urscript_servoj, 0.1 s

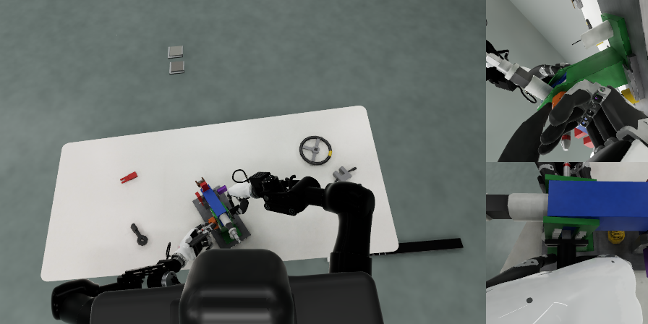R joints 86 -14 -20 81 -47 12 -13, 350 -5 104, -49 41 -77, 84 46 -30, 21, tips -36 124 220, -31 162 204, -40 120 159, -60 125 150, -80 130 142. L joints -22 38 -6 -115 -11 38 -25, 307 69 103, 67 -72 17, 44 21 -87, 39, tips 36 116 225, 31 172 207, 41 123 159, 61 128 151, 82 135 145. Camera 22 -29 1224, 41 -1 -91, -6 -100 -2
servoj([1.5046, -0.2442, -0.3409, 1.4059, -0.8206, 0.2104, -0.2296]) # right
rq_move(200) # right
set_thumb([-0.036, 0.124, 0.220]) # right
set_index([-0.031, 0.162, 0.204]) # right
set_middle([-0.040, 0.120, 0.159]) # right
set_ring([-0.060, 0.125, 0.150]) # right
set_little([-0.080, 0.130, 0.142]) # right
servoj([-0.3927, 0.6613, -0.0989, -2.0057, -0.1920, 0.6708, -0.4325]) # left
rq_move(149) # left
set_thumb([0.036, 0.116, 0.225]) # left
set_index([0.031, 0.172, 0.207]) # left
set_middle([0.041, 0.123, 0.159]) # left
set_ring([0.061, 0.128, 0.151]) # left
set_little([0.082, 0.135, 0.145]) # left

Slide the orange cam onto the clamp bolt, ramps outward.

rq_move(255) # right
servoj([-0.3934, 0.6574, -0.0998, -2.0054, -0.1934, 0.6734, -0.4315]) # left
rq_move(96) # left
